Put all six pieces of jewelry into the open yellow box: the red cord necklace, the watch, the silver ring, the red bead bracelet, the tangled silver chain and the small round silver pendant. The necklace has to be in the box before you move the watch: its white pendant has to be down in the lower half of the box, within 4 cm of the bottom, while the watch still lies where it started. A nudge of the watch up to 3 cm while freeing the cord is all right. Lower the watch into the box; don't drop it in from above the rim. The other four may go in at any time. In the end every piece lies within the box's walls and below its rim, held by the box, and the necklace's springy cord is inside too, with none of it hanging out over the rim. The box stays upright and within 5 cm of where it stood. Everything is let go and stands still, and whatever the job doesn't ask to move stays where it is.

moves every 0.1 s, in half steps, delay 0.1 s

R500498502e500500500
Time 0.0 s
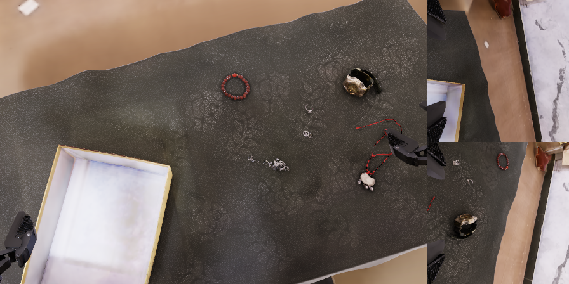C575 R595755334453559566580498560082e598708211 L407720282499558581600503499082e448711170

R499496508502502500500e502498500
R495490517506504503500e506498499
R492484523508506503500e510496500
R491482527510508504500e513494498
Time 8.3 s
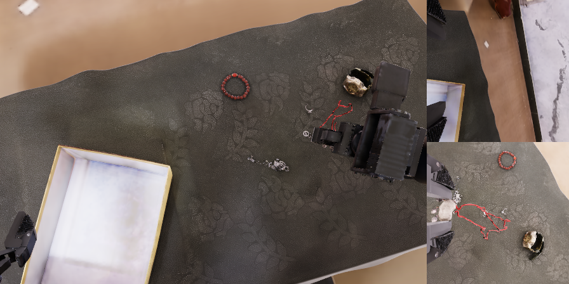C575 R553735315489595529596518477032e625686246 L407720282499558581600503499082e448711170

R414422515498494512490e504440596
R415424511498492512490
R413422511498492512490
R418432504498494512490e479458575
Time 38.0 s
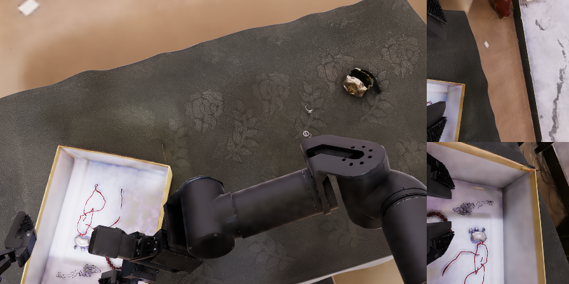C575 R446772258438578494513518598032e561690284 L407720282499558581600503499082e448711170

R566426528501506496500
R567428534501506496500
R568432540501506496500
R567436544501508496500
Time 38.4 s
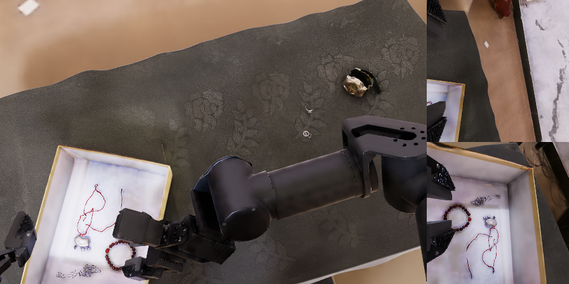C575 R461758265441580497519518597029e575684288 L407720282499558581600503499082e448711170

R560444541500506498500
R553452536500504498500
R529472519
R507488509
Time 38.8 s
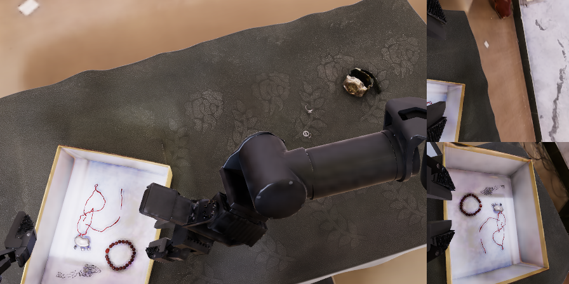C575 R471749272442581499523517596029e585678291 L407720282499558581600503499082e448711170

hold
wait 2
R520516534501508496500e515500497
R580562624500528486500e552500483
R681618720499550469500e593496468
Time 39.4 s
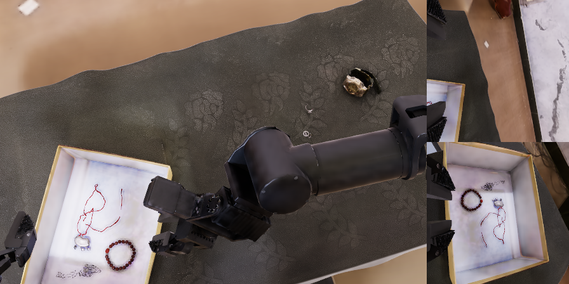C575 R477754281445583503530517594029e590678289 L407720282499558581600503499082e448711170

R641586657500536476500e563496475
R700586655499542471500e571488468
R797598670494554464500e593478453
R745574634497542469500e571480466
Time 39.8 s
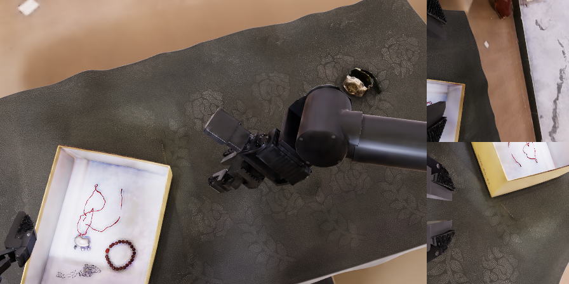C575 R524775320470594517563506578029e604676283 L407720282499558581600503499082e448711170

R699542571496532479500e548484472
R662526549495526483500e539484476
R628520537499520484500e525488484
R515502505
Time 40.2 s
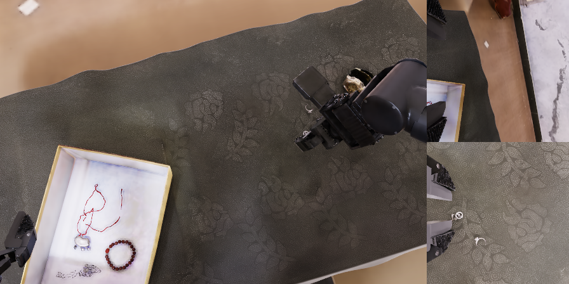C575 R556781331485597518576500565029e615672278 L407720282499558581600503499082e448711170

hold
hold
hold
R497520504
R494540509
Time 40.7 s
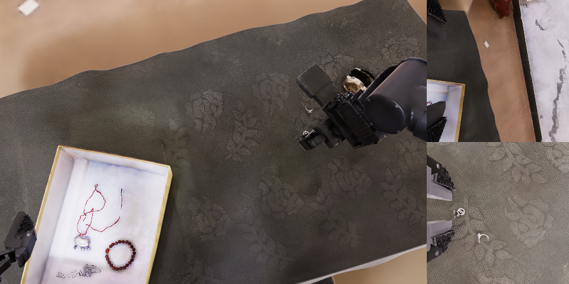C575 R555782331484597519576500565029e614673278 L407720282499558581600503499082e448711170

R495548507
R497544506
R499532506
R500524502
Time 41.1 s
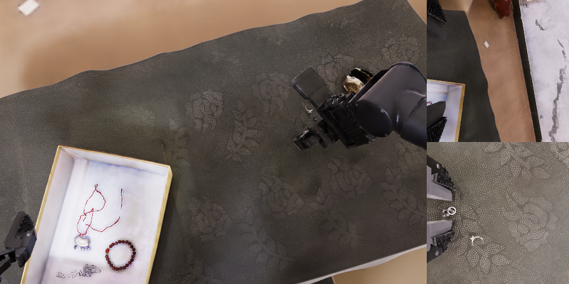C575 R554790333484597518576500565029e610676279 L407720282499558581600503499082e448711170

R500514502
R500508500
R500504500500500500494
R500502500500500500494
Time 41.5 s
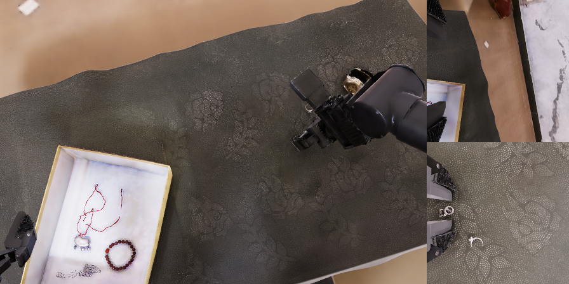C575 R554792333484597518576500565028e609677279 L407720282499558581600503499082e448711170

R500502498500500500495
R500504498
R500504498
R501504496
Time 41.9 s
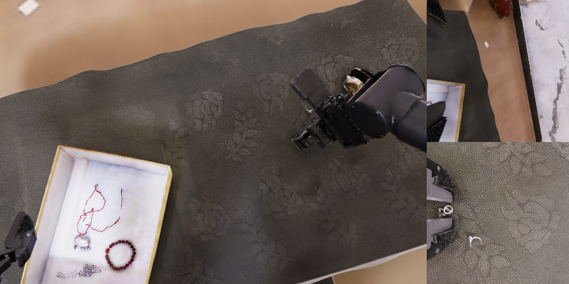C575 R554791333484597519576500565025e609677279 L407720282499558581600503499082e448711170

R501504496
R501504496500500500475
R501504496498500500475
R499504494498498500482
R503500494498498498489
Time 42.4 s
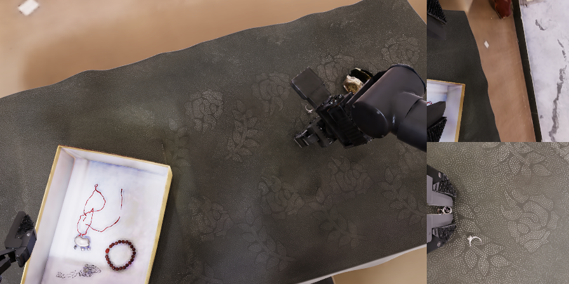C575 R554791333483597519576500565011e609677279 L407720282499558581600503499082e448711170

R503500496498500498489
R501500496500500500489
R500486500
R502470500
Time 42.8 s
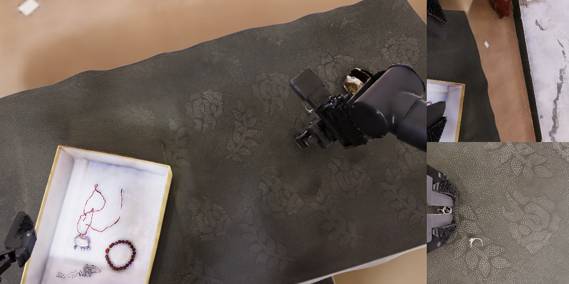C575 R554791332484597518576500565011e610676279 L407720282499558581600503499082e448711170

R501450504
R499440506
R497460506
R499486504
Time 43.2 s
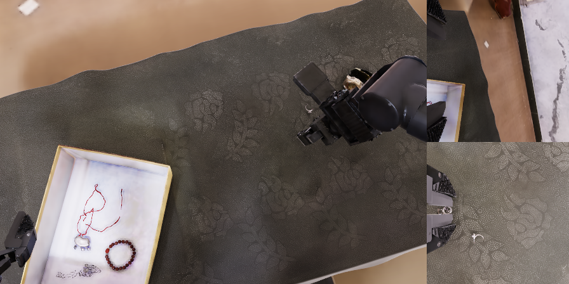C575 R554781333484597519576500565011e613673279 L407720282499558581600503499082e448711170

hold
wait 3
R478484486502494502490
R456470472503488507490
R458472474501490506490
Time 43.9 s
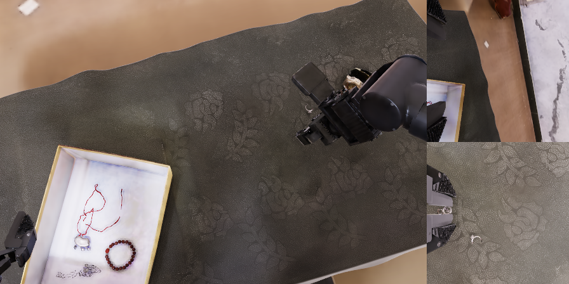C575 R550778330481596519573501569011e614672278 L407720282499558581600503499082e448711170

R449462469503486509490
R430446457506480513490
R424442456506480513490
R434450462506484511490
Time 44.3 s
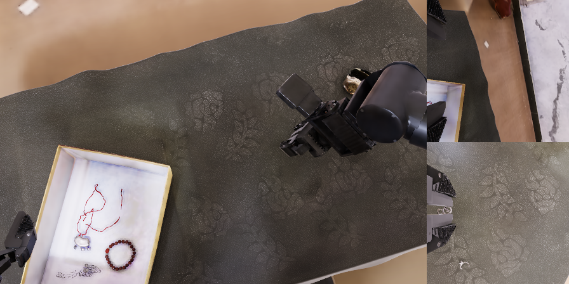C575 R538770322472594518564504577011e616670278 L407720282499558581600503499082e448711170

R441460467505486509490
R443464468505486509490
R441468465503486509490
R439470463502486511490
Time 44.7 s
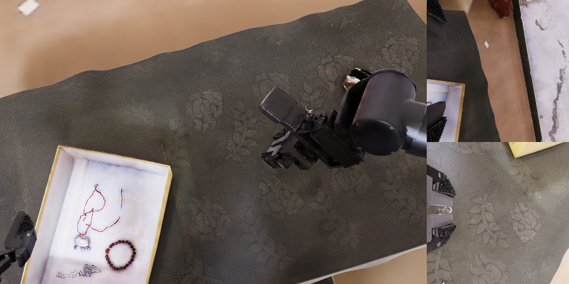C575 R527763315465592517556506583011e616670278 L407720282499558581600503499082e448711170

R439474465503486509490
R437478465503486509490
R436482462501486508490
R439486463499486506490
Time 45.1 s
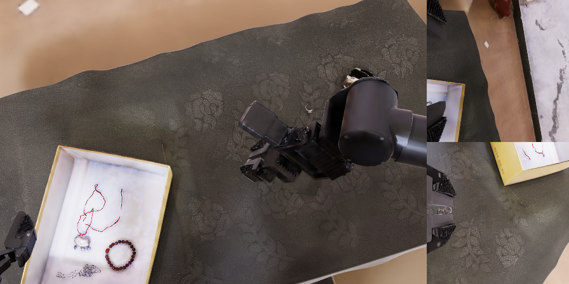C575 R515758307458589514547508588011e613672280 L407720282499558581600503499082e448711170

R440490461499486506490
R438492461499486506490
R438496461499488506490
R439498463499488506490
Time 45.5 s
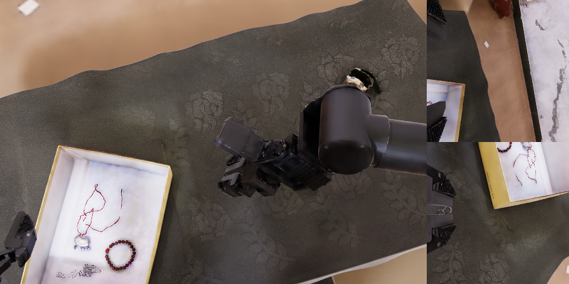C575 R502757299453588509538511592011e606676282 L407720282499558581600503499082e448711170

R441500463499488506490
R440500461499488506490
R440500461499488506490
R441500463499488504490
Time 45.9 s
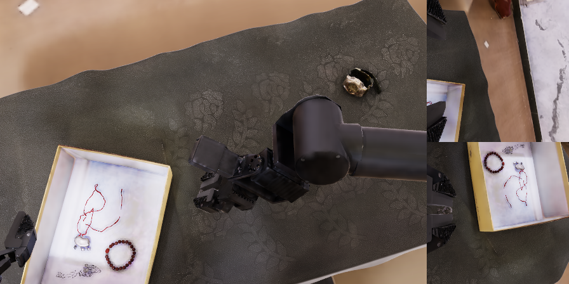C575 R490756291448586504530513595011e599680284 L407720282499558581600503499082e448711170

R441502463499488504490
R439500465499488506490
R441500463497488506490
R439500463499488506490
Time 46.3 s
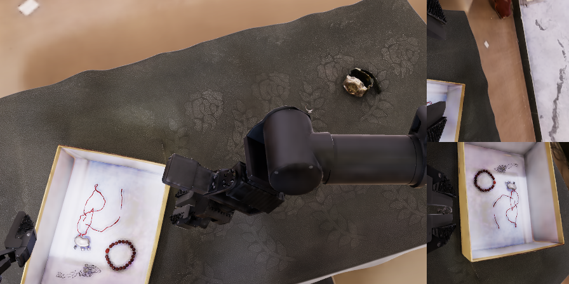C575 R478756282445584498520516597011e589684286 L407720282499558581600503499082e448711170

R439506465499488504490
R439508463497488504490
R440516469499490504490
R442524472499492504490
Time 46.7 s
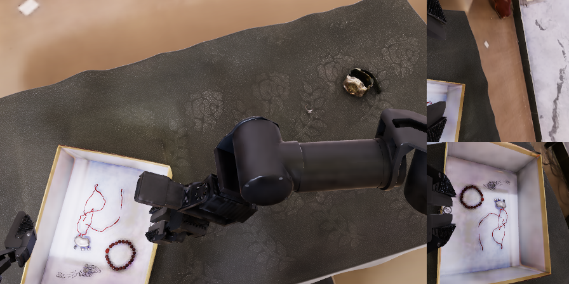C575 R465758275443582493511517598011e579687286 L407720282499558581600503499082e448711170

R444534474498494502490
R445540476498496502490
R450546483
R456554486500498500490
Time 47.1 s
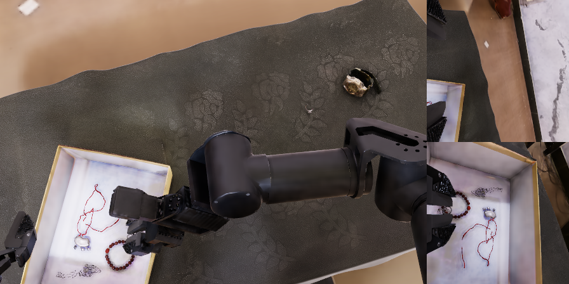C575 R454765270442581490508518598011e568690284 L407720282499558581600503499082e448711170

R457558490
R459560491
R461560493
R463560493
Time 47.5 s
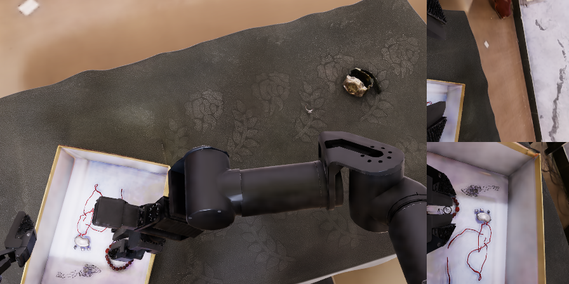C575 R445777268442581490507517598011e558694280 L407720282499558581600503499082e448711170

R465556494
R468552494
R474542496
R480536497
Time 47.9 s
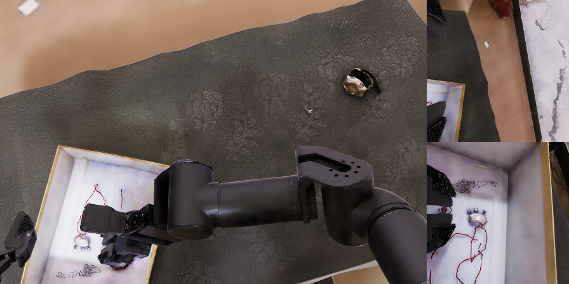C575 R438787267442581490507518598011e550696276 L407720282499558581600503499082e448711170

R488520500500502500518
R500510498500500498518
R502502500500500500515
R498500502500500500507
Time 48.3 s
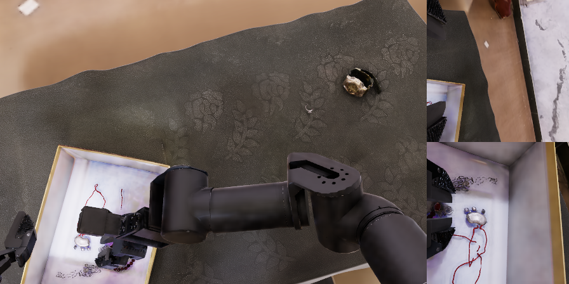C575 R437789267442581490507518598026e547697274 L407720282499558581600503499082e448711170

hold
hold
hold
hold
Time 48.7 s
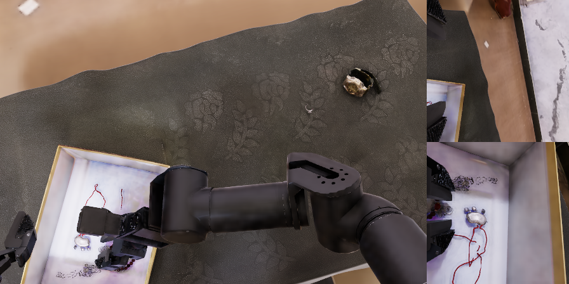C575 R437789267442581490507518598028e549696275 L407720282499558581600503499082e448711170

R518474503500502500500
R535448506500506498500
R551426513500508498505
R551412509498508500505
R558414518498510500506
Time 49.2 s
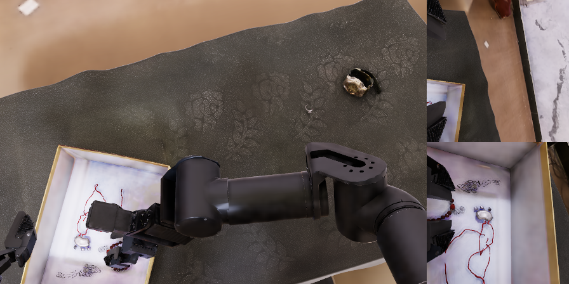C575 R447777269444582493514518597031e559695279 L407720282499558581600503499082e448711170

R561416523500510498500
R566422532500512498500
R564426538500512498500
R569434547500512498500
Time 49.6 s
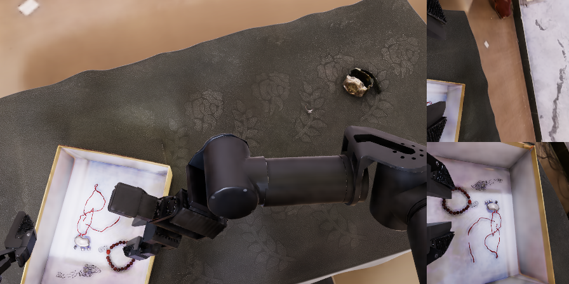C575 R461761275445584497523518596034e573691283 L407720282499558581600503499082e448711170

R569436549500512498500
R563444548501512496500
R554452542500510498500
R530474524
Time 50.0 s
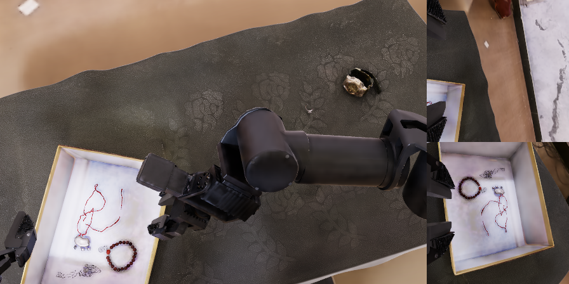C575 R474750284447585500531519593034e583687285 L407720282499558581600503499082e448711170

R511492508
R501498496
hold
hold
